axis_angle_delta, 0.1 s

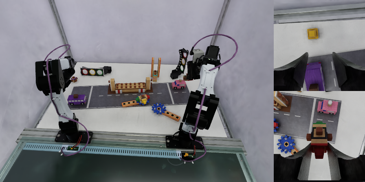R 289 -341 237, 75 22 -63, 27 -96 -2, 31. L 283 468 96, -2 70 -72, 100 -5 -7, 53. Camera -459 -83 819, 72 5 -69, 6 -100 -1

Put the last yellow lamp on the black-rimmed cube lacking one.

right position: 0.2 -0.1 0.2; rotation: -0.57 -0.82 -0.04 0.7; gripper: 0.0
left position: -1.7 1.5 -0.6; rotation: 0.69 -0.41 0.60 7.5; gripper: 5.3
